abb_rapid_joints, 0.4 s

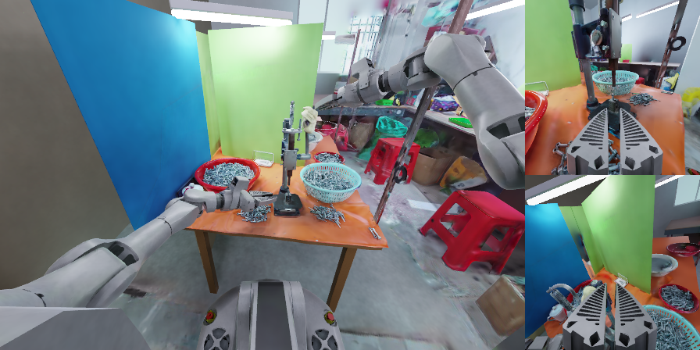R joints -13 -38 -27 -66 53 -65 24, 562 -198 446, 74 54 -42, 47 -84 -25, 18. L joints 51 24 34 -58 -25 2 -44, 445 -10 88, 50 -81 -30, -85 -53 0, 25. Base. Camera -241 23 594, 87 1 -50, 1 -100 0
T_ROB_R: MoveAbsJ [-12.7,-38.0,-27.2,-65.7,52.6,-64.7,24.0], vmax, fine, tool0;
T_ROB_R: g_MoveTo 18.1;
T_ROB_L: MoveAbsJ [51.1,23.9,34.5,-57.8,-24.6,1.7,-44.0], vmax, fine, tool0;
T_ROB_L: g_MoveTo 25.3;
Set_base [0.0,0.0,0.0];

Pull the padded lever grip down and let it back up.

T_ROB_R: MoveAbsJ [-9.6,-34.1,-28.3,-61.9,51.7,-64.1,22.9], vmax, fine, tool0;
T_ROB_R: g_MoveTo 19.0;
T_ROB_L: g_MoveTo 26.5;
Set_base [-0.1,0.1,0.0];
